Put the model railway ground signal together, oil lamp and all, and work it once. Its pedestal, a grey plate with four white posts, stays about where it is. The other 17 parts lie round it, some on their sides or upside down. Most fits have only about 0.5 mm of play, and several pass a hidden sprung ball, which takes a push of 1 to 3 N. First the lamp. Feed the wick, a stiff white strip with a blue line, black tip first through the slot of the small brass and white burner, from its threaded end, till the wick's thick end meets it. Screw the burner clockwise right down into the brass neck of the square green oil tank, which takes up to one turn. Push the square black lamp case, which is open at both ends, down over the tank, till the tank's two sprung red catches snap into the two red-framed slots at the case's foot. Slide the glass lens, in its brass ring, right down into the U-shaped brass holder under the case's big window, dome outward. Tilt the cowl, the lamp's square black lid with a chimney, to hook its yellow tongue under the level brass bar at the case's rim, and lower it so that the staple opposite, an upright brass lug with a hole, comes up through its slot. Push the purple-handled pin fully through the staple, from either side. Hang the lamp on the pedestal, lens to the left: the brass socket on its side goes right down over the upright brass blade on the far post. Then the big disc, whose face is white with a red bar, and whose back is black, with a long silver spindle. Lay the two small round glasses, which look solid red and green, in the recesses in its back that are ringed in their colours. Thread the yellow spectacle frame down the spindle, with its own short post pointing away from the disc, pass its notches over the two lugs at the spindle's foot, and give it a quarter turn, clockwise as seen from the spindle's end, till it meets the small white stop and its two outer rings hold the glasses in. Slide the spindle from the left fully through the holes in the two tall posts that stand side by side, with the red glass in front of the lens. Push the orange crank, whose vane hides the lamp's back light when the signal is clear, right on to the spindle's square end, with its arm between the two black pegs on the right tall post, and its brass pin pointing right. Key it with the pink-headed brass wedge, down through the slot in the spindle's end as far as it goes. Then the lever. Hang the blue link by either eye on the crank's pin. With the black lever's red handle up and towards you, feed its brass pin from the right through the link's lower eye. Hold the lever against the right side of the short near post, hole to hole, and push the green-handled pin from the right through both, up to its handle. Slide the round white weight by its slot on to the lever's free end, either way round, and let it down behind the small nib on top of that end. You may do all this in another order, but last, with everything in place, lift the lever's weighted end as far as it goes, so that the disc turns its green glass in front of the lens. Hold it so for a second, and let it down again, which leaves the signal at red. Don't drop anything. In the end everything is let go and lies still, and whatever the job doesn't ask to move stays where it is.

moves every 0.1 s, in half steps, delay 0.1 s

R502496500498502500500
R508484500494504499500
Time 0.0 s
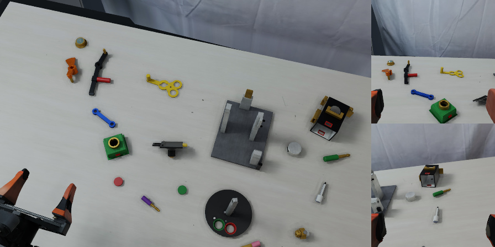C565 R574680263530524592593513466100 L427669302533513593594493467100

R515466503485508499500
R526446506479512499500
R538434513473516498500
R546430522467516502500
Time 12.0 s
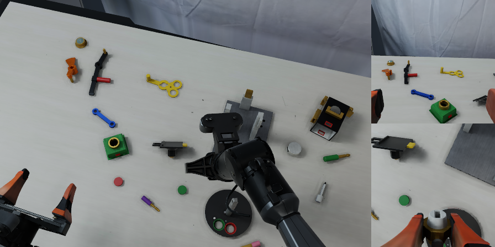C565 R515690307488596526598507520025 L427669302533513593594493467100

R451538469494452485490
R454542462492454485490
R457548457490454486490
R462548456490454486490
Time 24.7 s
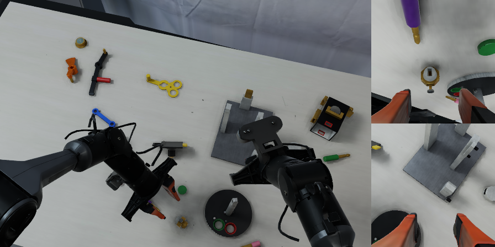C565 R541681311493588546595492530037 L486712291554575462560497580046

L509514479493496504500
L504512483495498503500
L501508485495498503500
L497506488
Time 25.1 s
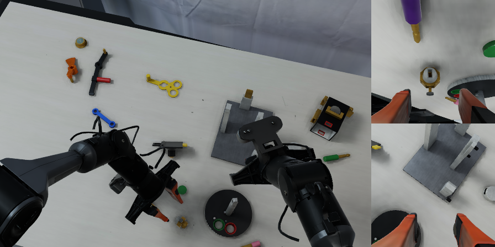C565 R541681311493588546595492530037 L487713290554575462559499581046

L497506488
L497504488
L497504488
L496504491
L499502494
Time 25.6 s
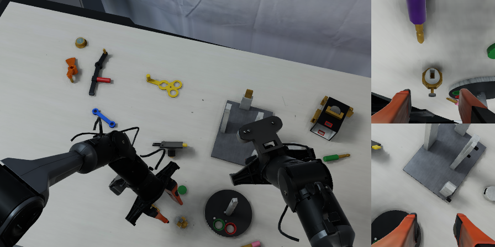C565 R541681311493588546595492530037 L487714289554575461559500581046

hold
hold
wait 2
L511514493502502500500
L519524487501504498500
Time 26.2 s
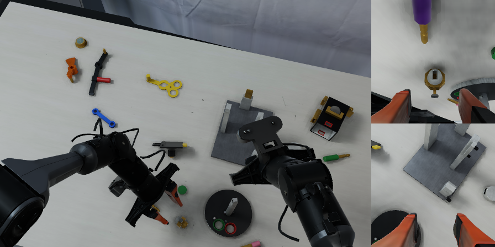C565 R541681311493588546595492530037 L487714288554575461558501581046

L518524488
L516526490
L514524490
L512522491
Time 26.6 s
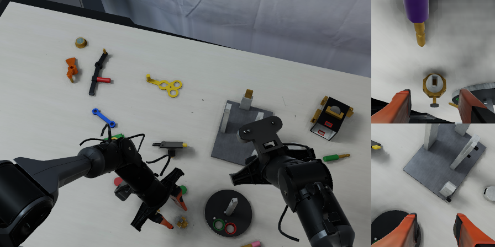C565 R541681311493588546595492530037 L491719286554575461559500581046

L510518491
L507512494
L507512496
L507514494
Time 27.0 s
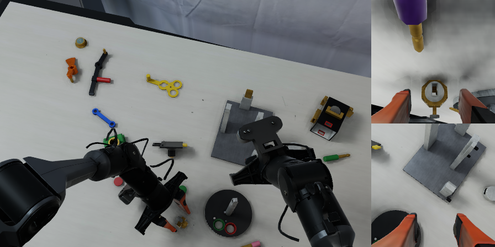C565 R541681311493588546595492530037 L492721285554575461559500581046

L507516494
L507514494
L505510495
L503506497
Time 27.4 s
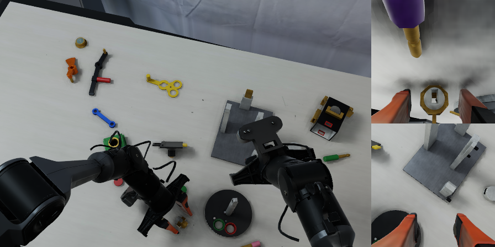C565 R541681311493588546595492530037 L493722284554575461559500581046

L501504498
hold
hold
hold
L498502500502502500460
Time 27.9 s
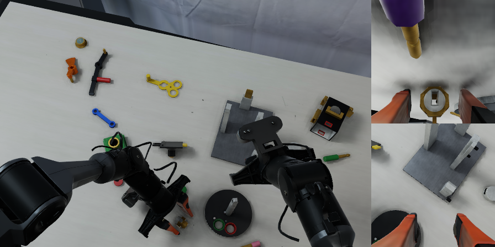C565 R541681311493588546595492530037 L493723284554575461559500581046

L498502500502502500460
L500502500500502500470
L500500500500500500476
L500500500500500500476
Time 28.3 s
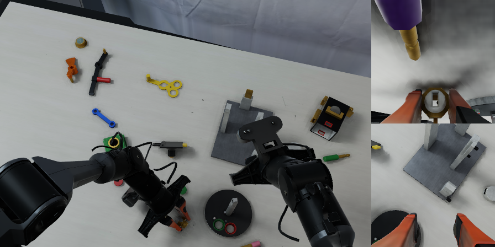C565 R541681311493588546595492530037 L493723284554575461560499580025

L500500500500500500476
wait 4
R518512500496508501490 L500488500
R536524497492518500490 L500474500
R558538494488530501495 L502458500
R569548489484536502500 L502444501
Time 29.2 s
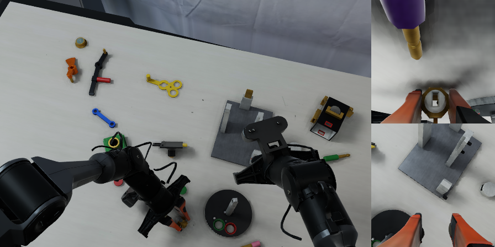C565 R547684310497589545598494520028 L493721284553575461559500581025

R555544491486528501500 L504448501
R557544488484528502500 L506436507505506495490
R562548485482532502500 L507424511510506491490
R550540486484526502500 L507432511509506494490
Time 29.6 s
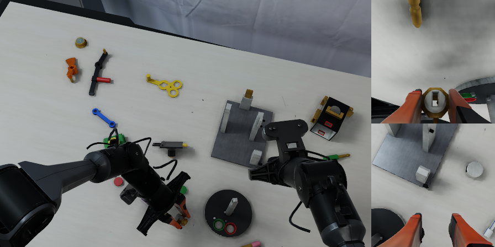C565 R555688309502592540600495505028 L494714285553575462560498580025

R551544480484528500500 L507428519515508492490
R555546474482530500500 L505420528522510490490
R549542474484528502500 L504428526520510491490
R554544468482530502500 L504424532526510490490
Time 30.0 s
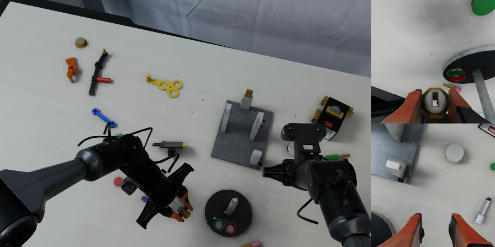C565 R564694306508594533599496488028 L495704289555577467564486576025

R561548465480534503500 L504422540530512489490
R548542470482526502500 L502436533525510492490
R550546467482528500500 L502434534529510491490
R553552464482532500500 L501430537533510490490
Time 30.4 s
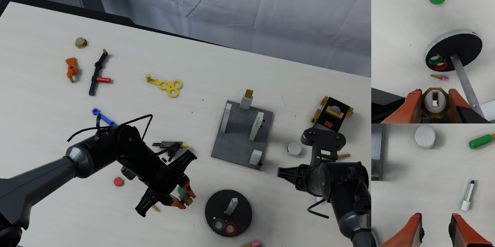C565 R572699303512596525596496472028 L496696295557578475567473569025

R545546466484528502500 L499438531527510491490
R540556470486524501500 L500436533529508491490
R536562477488520501500 L497438532527508491490
R533564482490518500500 L497438530527508491490
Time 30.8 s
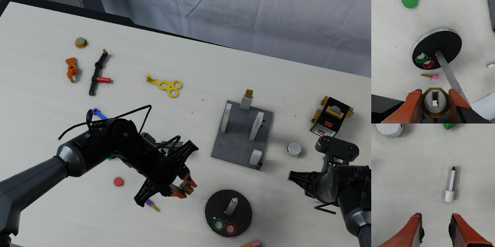C565 R579707298514597517591494459028 L497689300559579483569462562025

R527554485492514502500 L498444525523506492490
R516534490494508501500 L495448522521506495490
R507518494496504501500 L495450520521506495490
R503512495 L495452520519504495490
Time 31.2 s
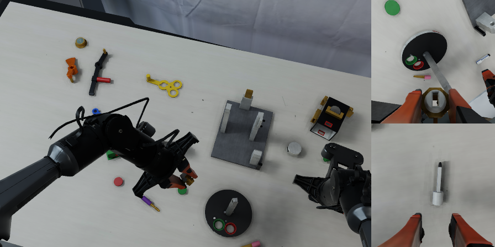C565 R581711298515598516589494455028 L497684303560579488569456557025

R501510494 L496456517517504496490
R501510494 L496460515516504496490
R501510494 L495462514515504494490
R501510494 L495462514515502494490
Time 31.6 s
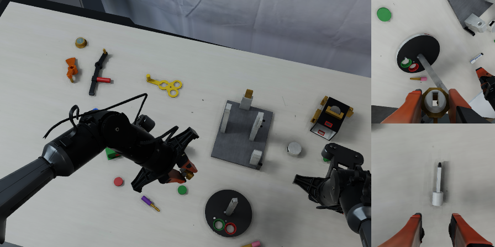C565 R581712297515598515589493455028 L497681305561579491570451553025

R501506496 L495460514515502494490
R501504498 L497464511512502497490
L497468511510502498490
L496474509508502498490
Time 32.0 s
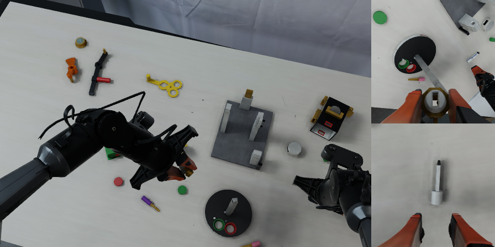C565 R581712297515598514589493455028 L497679306562578493570449550025

L495478505505500497490
L495480505505500497490
L495480505505500497490
L497482505
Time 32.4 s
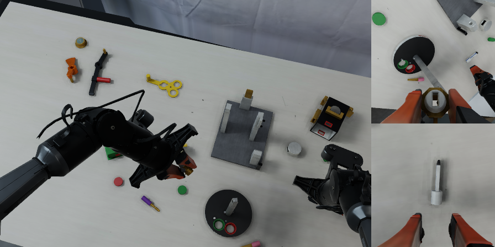C565 R581712297515598514589493455028 L496678307562578494570449550025

L499488502
L500492502
hold
hold
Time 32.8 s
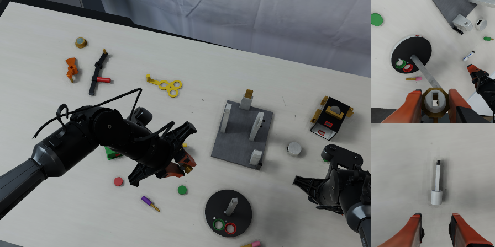C565 R581712297515598514589493455028 L496676307563578495569447549025

hold
hold
R502518501500502502500
R507534504503502505500
R505534505503502505500
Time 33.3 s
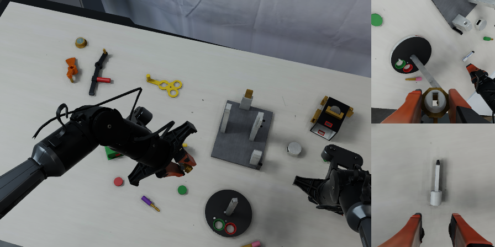C565 R582715297514598514589493454028 L496676307563578495569447549025

R501532506
R498528509
R500528508
R499524506
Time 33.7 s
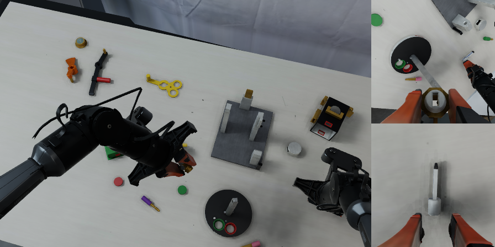C565 R583720298513598514588495454028 L496676307563578495569447549025

R499516504
R499514502
R499514504
R499518504
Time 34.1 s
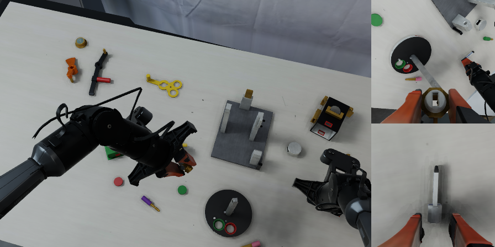C565 R583722298513598514588495453028 L496676307563578495569447549025

R499516504
R499512502
R499508502
R498504500
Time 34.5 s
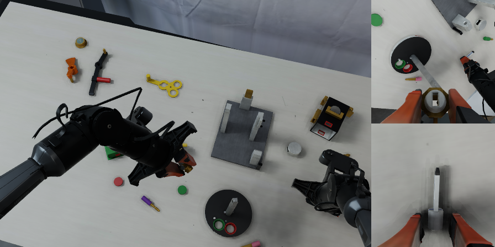C565 R583724298513598514588495454028 L496676307563578495569447549025

hold
hold
hold
R499500502502500500473
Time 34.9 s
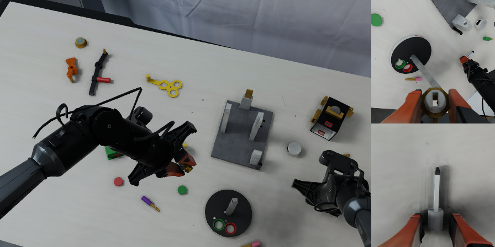C565 R583724298513598514588495454028 L496676307563578495569447549025

R499500502502500500473
R498500500500500500487
R498500500500500500489
R498500500500500500489
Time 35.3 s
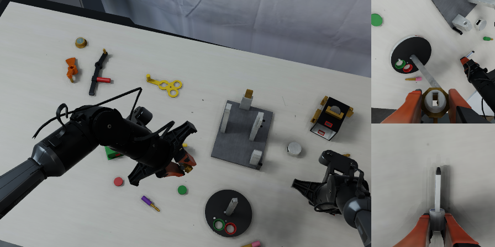C565 R583725298513598515588496453012 L496676307563578495569447549025

R498500500500500500489
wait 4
R498486500
R500472502
R500456502
R499440506
R489424513503494497490
R479416515505488495490
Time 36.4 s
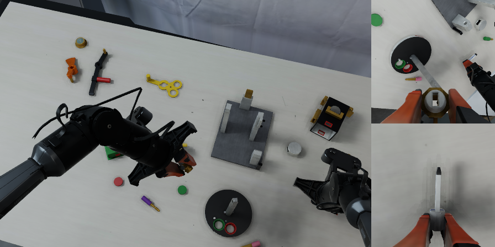C565 R583718298513598514588495453012 L496676307563578495569447549025

R460410522508478490490
R446410523509470486490
R434414526512464483490
R428420526514462480490
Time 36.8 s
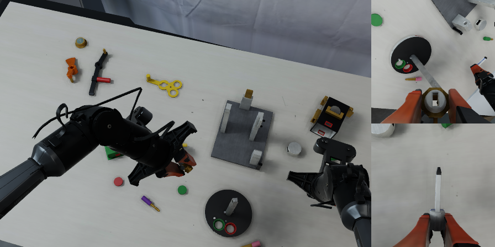C565 R574704302517596522595490469012 L496676307563578495569447549025

R426426524516462480490
R423428523516464480490
R424434516516466482490
R425438512517466484490
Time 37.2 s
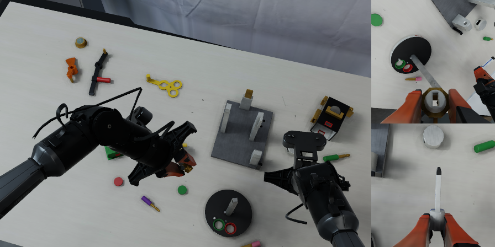C565 R561695305521592533598482490012 L496676307563578495569447549025

R446452507513476487490
R447456501511474487490
R439456494511472487490
R453464493510478489490
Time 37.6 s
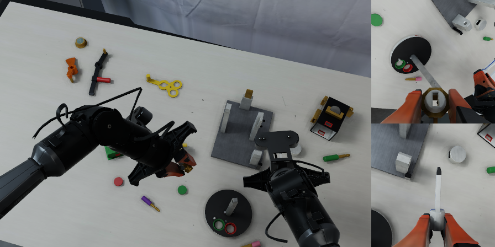C565 R550690305520588543597476504012 L496676307563578495569447549025

R448466488509476487490
R440468482511472485490
R455474482509478487490
R452476479509474487490
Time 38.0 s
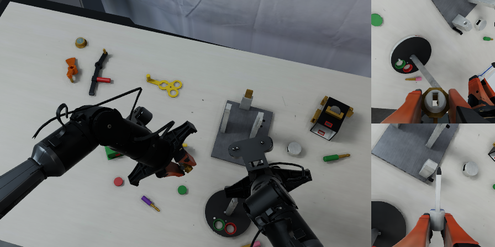C565 R542687304518585549594470517012 L496676307563578495569447549025

R446478472509472486490
R457480477507478488490
R455482474509476486490
R451484467509472486490
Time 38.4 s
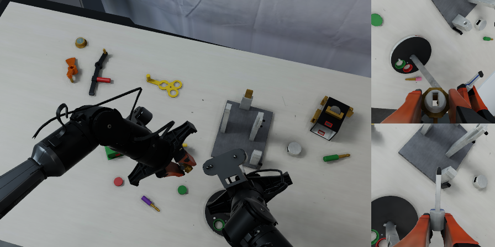C565 R532685299516582556587462531012 L496676307563578495569447549025

R441482461510466483490
R444480464511468485490
R458482473509476487490
R468482487508482492490
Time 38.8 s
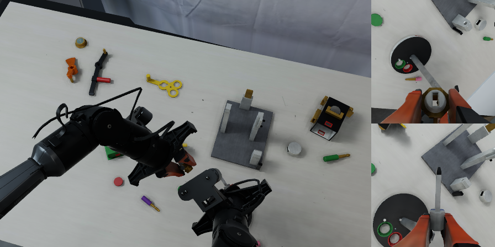C565 R523684294510578561578456544012 L496676307563578495569447549025

R474480496508488492490
R476480502507490494490
R478480503507494494490
R481482505505494497490
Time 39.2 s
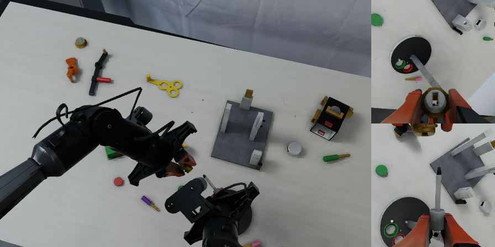C565 R518682293508576564574452548012 L496676307563578495569447549025

R483486506505496497490
R485486506503496497490
R483486506503496497490
R485486508503496495490
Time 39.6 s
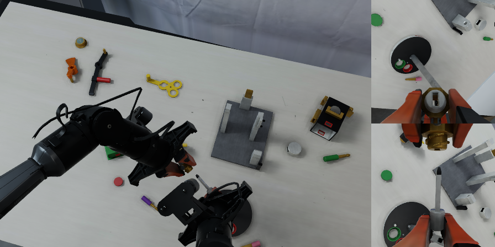C565 R516681294507576565572451549012 L496676307563578495569447549025

R491488506503496495490
R497490505
R499490504
R499490506
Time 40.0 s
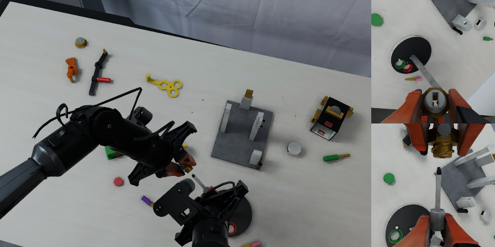C565 R515681294506575565571451550012 L496676307563578495569447549025

R501490506
R501490506
R501492504
R500496502
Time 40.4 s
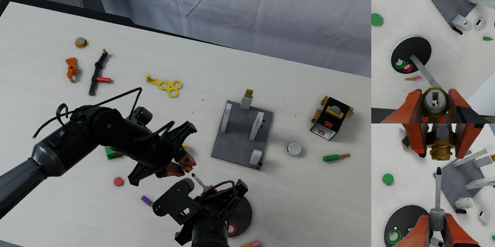C565 R515680294507575566571450550012 L496676307563578495569447549025

hold
hold
hold
R504502499502498501509
R507506496505496505500
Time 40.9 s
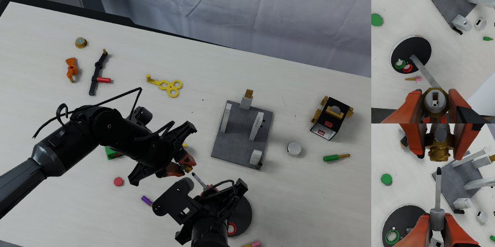C565 R515680295507574567570449550013 L496676307563578495569447549025

R509508494503496505500
R501502498501498506500
R495496503
R493494506
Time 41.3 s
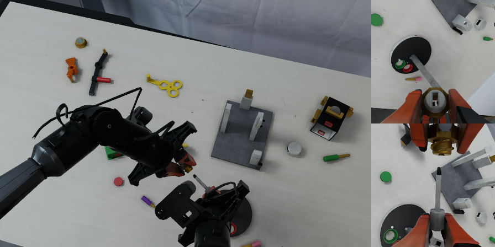C565 R516681294506574567569448551013 L496676307563578495569447549025

R490492509
R493496506
R497500503
hold
